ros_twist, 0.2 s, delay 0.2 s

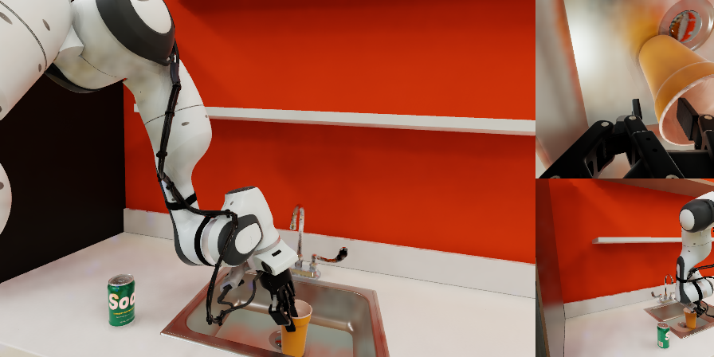R 533 -256 2, 17 -34 -93, 99 2 17, 39. Camera -91 -347 437, 95 26 -15, 27 -96 5

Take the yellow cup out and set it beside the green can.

twist: {linear: {x: 0.002, y: 0.002, z: -0.001}, angular: {x: 0.01, y: 0.00, z: 0.01}}
gripper: {position: 0.039}
